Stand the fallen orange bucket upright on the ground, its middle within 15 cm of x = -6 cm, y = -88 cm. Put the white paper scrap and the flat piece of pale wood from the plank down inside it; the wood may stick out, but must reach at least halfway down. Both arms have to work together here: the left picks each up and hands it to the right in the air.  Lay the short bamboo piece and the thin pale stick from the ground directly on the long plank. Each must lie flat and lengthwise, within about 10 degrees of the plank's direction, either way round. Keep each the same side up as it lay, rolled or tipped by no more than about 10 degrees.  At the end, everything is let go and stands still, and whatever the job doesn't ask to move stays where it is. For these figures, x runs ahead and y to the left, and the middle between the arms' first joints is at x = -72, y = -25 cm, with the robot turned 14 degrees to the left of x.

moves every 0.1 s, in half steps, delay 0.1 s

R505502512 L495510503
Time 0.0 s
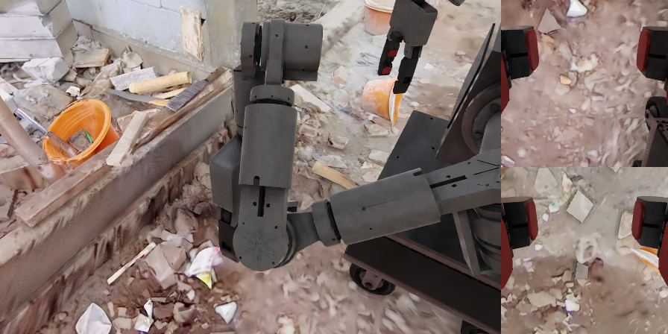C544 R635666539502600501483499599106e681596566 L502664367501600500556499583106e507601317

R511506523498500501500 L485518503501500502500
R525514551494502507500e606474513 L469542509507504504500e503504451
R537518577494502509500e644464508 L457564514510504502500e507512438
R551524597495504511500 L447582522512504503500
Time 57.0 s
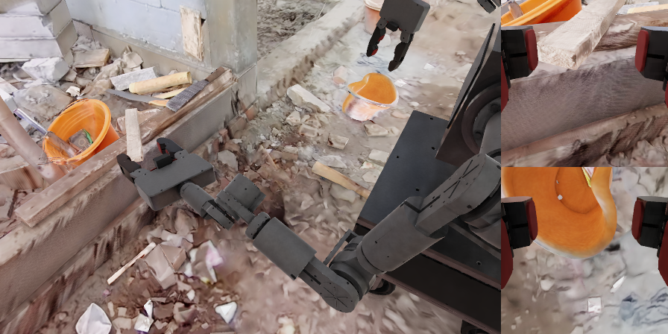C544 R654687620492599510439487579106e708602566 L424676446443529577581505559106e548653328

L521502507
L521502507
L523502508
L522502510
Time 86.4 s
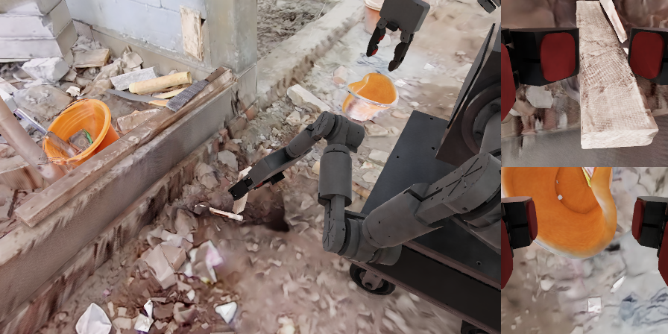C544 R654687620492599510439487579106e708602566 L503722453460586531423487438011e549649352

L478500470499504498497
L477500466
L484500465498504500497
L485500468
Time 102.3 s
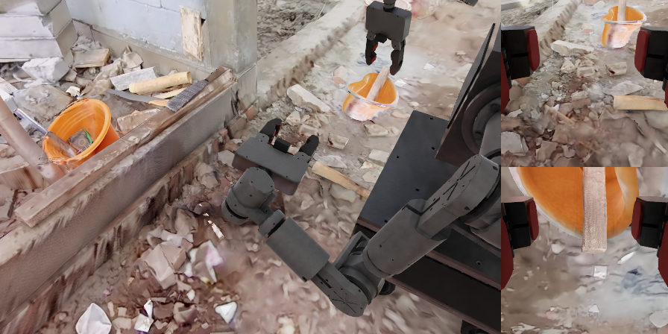C544 R652692611522596519427504568106e689598567 L538670462538527589587522456106e551655327

R434526389488452499500
R434532389487450501500
R434534391487450501500
R436536392488452499500
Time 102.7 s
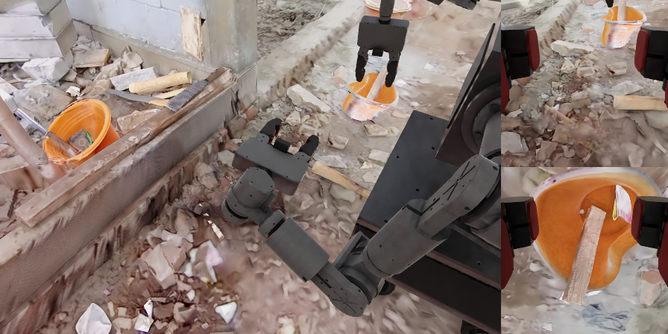C544 R638699588516597517407508537106e686602565 L538670462538527589587522456106e551655327

R432538391488452499500
R432538391490452500500
R432538391489452502500
R434540391489452502500
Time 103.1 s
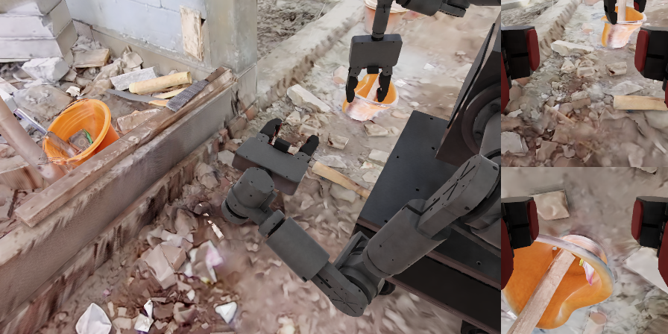C544 R623707565510598514401510501106e677609562 L538670462538527589587522456106e551655327

R434540391490450500500
R434538391490450500500
R434536389491452502500
R436536390491452502500
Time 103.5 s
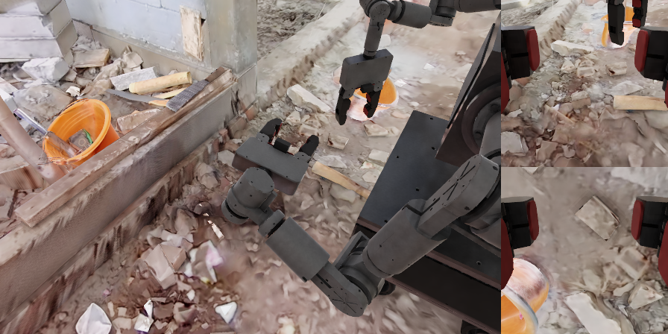C544 R609715541505599510407509464106e665615555 L538670462538527589587522456106e551655327

R434538389489452502500
R434538389489452502500
R436536390491452504500
R442532398493456504500
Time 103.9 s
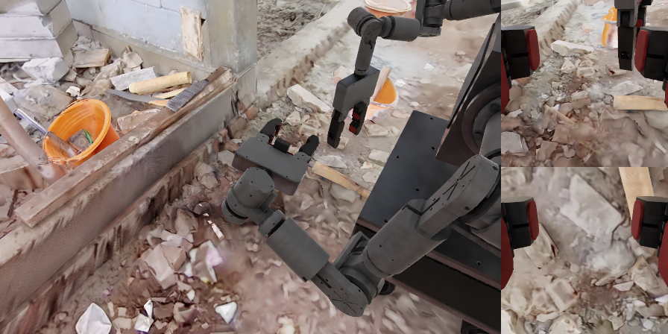C544 R597722521502600504423504436106e655620547 L538670462538527589587522456106e551655327

R450530410493460502500
R465520440496474501500
R478510464498486501500
R492506484498492500500
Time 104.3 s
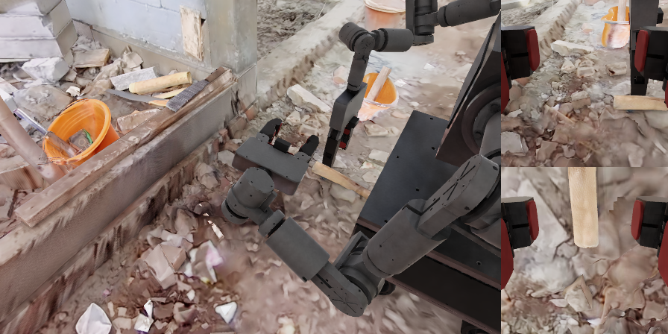C544 R588728504499600500442500419106e647623539 L538670462538527589587522456106e551655327

hold
hold
hold
hold
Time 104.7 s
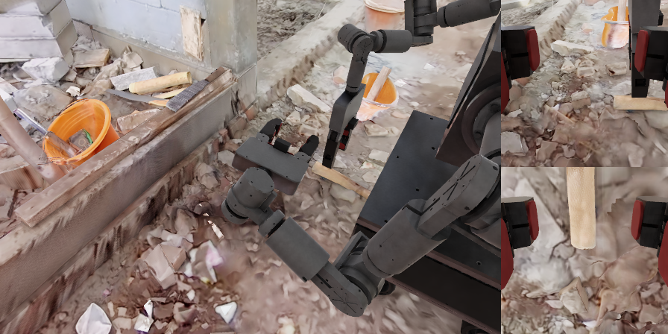C544 R588728504500600500443500418106e646623538 L538670462538527589587522456106e551655327

R498510501
R497522505
R494552509500498500500
R493576513
R495584511500498500500
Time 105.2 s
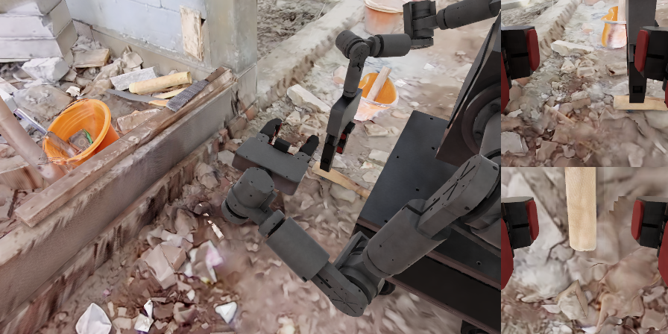C544 R586738505500600500444500417106e647626536 L538670462538527589587522456106e551655327

R496586509
R495570503500498500500
R498556500
R500542500
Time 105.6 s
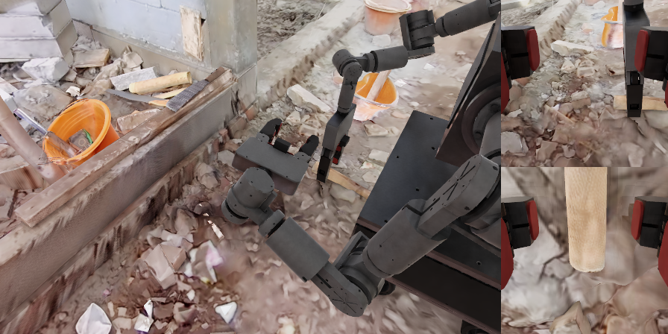C544 R586753507500600500445500417106e648631532 L538670462538527589587522456106e551655327

R500530500
R500516498
R500504498
hold
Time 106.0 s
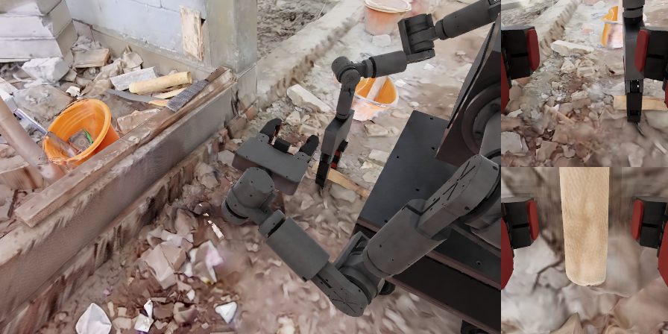C544 R586758506500600500445500417106e648633530 L538670462538527589587522456106e551655327

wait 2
R500500502500500500480
R500502502500500500480
R500504500500500500478
R500506500500500500483
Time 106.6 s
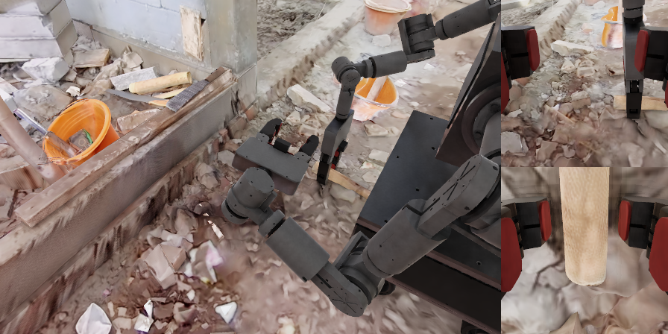C544 R586758507500600500445500417070e648633530 L538670462538527589587522456106e551655327

R500506500500500500485
R500506500500500500487
R500504500500500500485
R500502498500500500483
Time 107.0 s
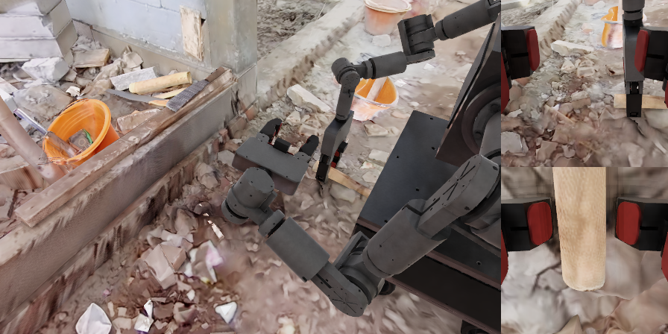C544 R586759507500600500445500417034e648633530 L538670462538527589587522456106e551655327

R500500500500500500478
R500500500500500500486
R500500500500500500492
R500500500500500500493
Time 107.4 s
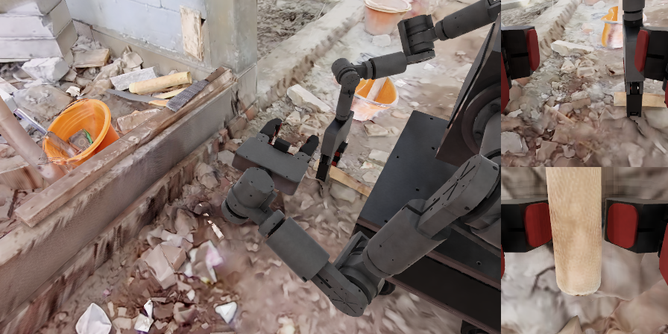C544 R586759507500600500445500417019e648633530 L538670462538527589587522456106e551655326

R500500500500500500494
R500500500500500500494
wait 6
L500502502e497498497
L494508509496498501500e486494490
L489514518489494502500e474488481
L488516526487492501500e461484472
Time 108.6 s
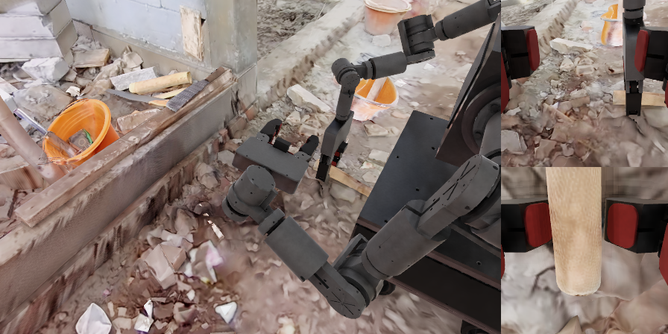C544 R586759507500600500445500417019e648633530 L538671464537529588587521456106e549654325

L493518529485492501500e454476468
L506516528487492501500e451472465
L519516525490492500500e452470462
L535516519491494496500e453466464
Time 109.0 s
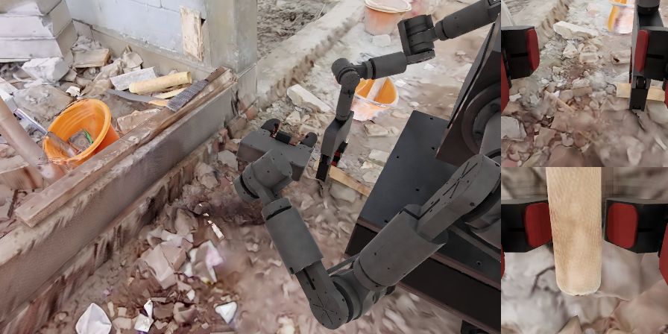C544 R586759507500600500445500417019e648633530 L539675470532538587590515460106e539649317

L546514513492496492500e457466467
L552512506494496490500e464468471
L554512499496498491500e472474473
L542508496498498491500e480480481
